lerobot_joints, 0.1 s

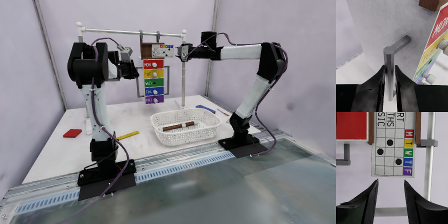R joints 19 71 66 5 -28 -90, 387 -122 408, 69 73 0, 0 0 100, 38. L joints -13 88 62 27 33 0, 444 109 289, 70 -72 0, -72 -70 0, 12. Camera -499 243 456, 86 -30 -40, -33 -94 0
{"right_j1.pos": 19.2, "right_j2.pos": 71.1, "right_j3.pos": 66.4, "right_j4.pos": 4.8, "right_j5.pos": -27.7, "right_j6.pos": -90.1, "right_grip.pos": 42, "left_j1.pos": -13.2, "left_j2.pos": 88.4, "left_j3.pos": 61.6, "left_j4.pos": 27.2, "left_j5.pos": 33.0, "left_j6.pos": 0.2, "left_grip.pos": 13}

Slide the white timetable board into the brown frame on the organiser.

{"right_j1.pos": 17.0, "right_j2.pos": 70.4, "right_j3.pos": 66.4, "right_j4.pos": 4.4, "right_j5.pos": -25.7, "right_j6.pos": -90.6, "right_grip.pos": 41, "left_j1.pos": -13.2, "left_j2.pos": 88.4, "left_j3.pos": 61.5, "left_j4.pos": 26.9, "left_j5.pos": 33.5, "left_j6.pos": 0.1, "left_grip.pos": 0}
